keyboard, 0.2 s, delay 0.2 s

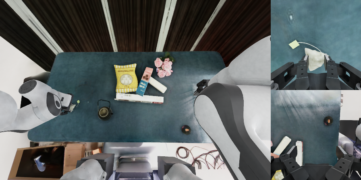R 252 465 136, 2 100 1, -3 1 -100, 85. L -444 736 199, -2 100 0, -9 0 -100, 32. Camera 775, -2 92 40, 100 2 0

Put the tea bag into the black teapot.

L> d48 r10 s7
